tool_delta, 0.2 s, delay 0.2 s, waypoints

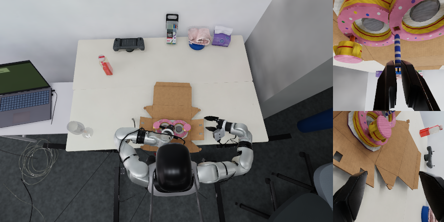R 221 899 221, -82 49 29, -26 -78 57, 65. L 31 921 209, 25 75 61, -93 1 37, 7. Camera 1016, 0 95 31, 100 0 0

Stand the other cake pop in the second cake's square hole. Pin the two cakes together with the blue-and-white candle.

R498507495497498500501 L502498503502499501493
